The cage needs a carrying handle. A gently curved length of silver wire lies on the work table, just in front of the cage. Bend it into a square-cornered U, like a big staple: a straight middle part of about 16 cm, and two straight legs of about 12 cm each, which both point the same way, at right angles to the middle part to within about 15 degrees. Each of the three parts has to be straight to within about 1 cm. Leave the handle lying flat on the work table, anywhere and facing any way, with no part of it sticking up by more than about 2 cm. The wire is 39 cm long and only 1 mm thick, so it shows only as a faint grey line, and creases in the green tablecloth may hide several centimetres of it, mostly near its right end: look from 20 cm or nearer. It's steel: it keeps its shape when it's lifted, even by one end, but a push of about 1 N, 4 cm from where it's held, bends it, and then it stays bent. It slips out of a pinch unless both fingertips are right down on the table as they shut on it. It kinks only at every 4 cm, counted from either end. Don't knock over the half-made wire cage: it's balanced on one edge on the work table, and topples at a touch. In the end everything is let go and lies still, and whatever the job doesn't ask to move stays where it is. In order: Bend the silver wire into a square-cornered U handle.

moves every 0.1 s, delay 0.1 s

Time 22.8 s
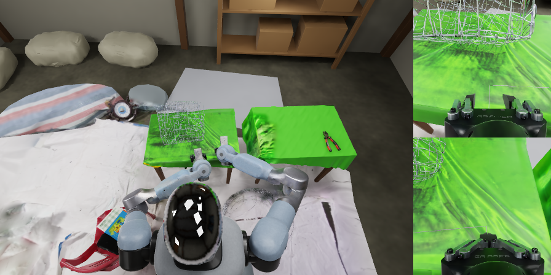C556 R510812436496582557600501506001e586730341 L473805424487571569598500519050e406762329

R500500513 L503480477
R502500514 L506481479e539544452
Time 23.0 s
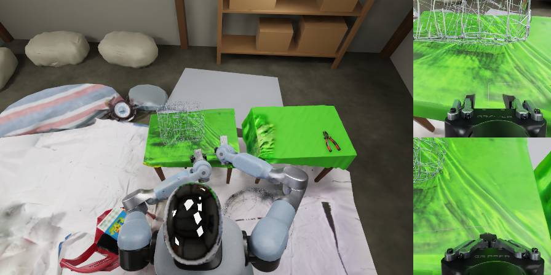C556 R509811437495582557600501507001e585729342 L474802421486571569598500519050e407764327

R503501524 L505484482e567560429
R502503530 L503499474496497496500
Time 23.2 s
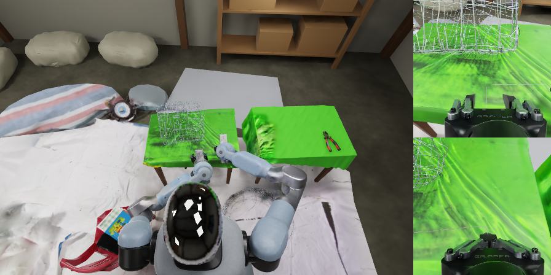C556 R509811440495582557600501507001e583729343 L475796418486569572599502517050e414772318

R504501527 L500496483498498498500
R507504523 L501498492e511505487
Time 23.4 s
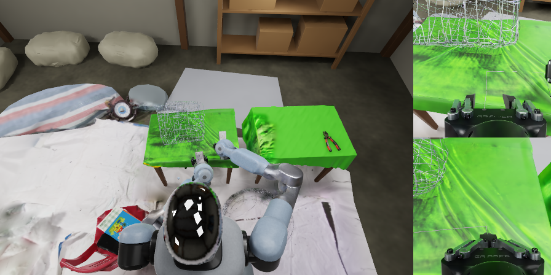C556 R508812446495582557600501507001e580729345 L475795414486570570598501518050e426780306

R505506520 L500501498e498500499
R505506517e490490510
